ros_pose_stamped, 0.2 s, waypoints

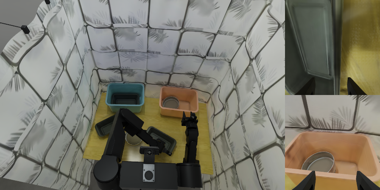R 444 -288 289, 98 1 -19, 1 -100 -1, 50. L 266 -86 79, 36 -1 -93, -80 51 -31, 39. Camera -133 39 1378, 55 0 -83, 3 -100 2
right_pose: {position: {x: 0.4436, y: -0.2883, z: 0.2893}, orientation: {x: -0.772, y: -0.003, z: -0.636, w: 0.006}}
right_gripper: {position: 0.0498}
left_pose: {position: {x: 0.2665, y: -0.0858, z: 0.0794}, orientation: {x: -0.488, y: 0.854, z: -0.093, w: 0.156}}
left_gripper: {position: 0.0388}

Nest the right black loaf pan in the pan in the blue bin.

right_pose: {position: {x: 0.4438, y: -0.2877, z: 0.2889}, orientation: {x: -0.769, y: -0.002, z: -0.639, w: 0.002}}
right_gripper: {position: 0.0499}
left_pose: {position: {x: 0.2693, y: -0.0854, z: 0.0508}, orientation: {x: -0.501, y: 0.848, z: -0.089, w: 0.148}}
left_gripper: {position: 0.0380}
